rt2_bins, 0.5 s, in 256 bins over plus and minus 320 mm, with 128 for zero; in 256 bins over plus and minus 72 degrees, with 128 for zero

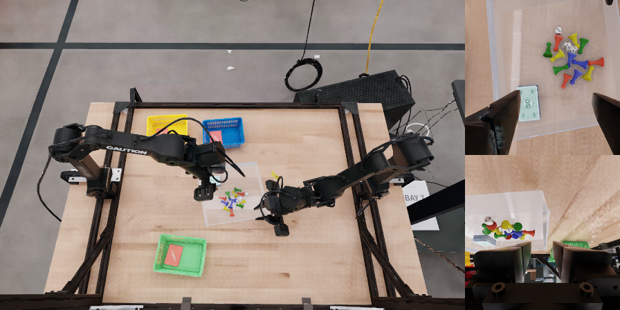R -88 -74 60, -12 77 -63, -99 -14 3, 27. L 8 67 134, 0 -40 -92, -100 -2 1, 55. Camera -315 5 1036, 41 1 -91, 1 -100 -1

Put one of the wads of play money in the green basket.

0 125 128 123 128 128 128 179 133 131 118 143 129 131 83
